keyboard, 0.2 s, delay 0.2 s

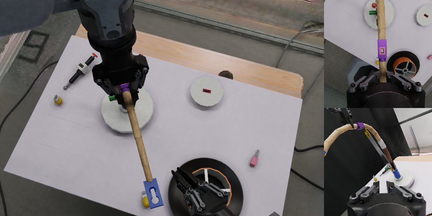R 34 738 159, -62 29 73, 76 47 46, 17. L -63 593 258, 6 98 -19, 96 -1 27, 15. Camera 983, 0 92 39, 100 0 0

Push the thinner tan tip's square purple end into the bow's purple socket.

L> d19 w7 q8 x15
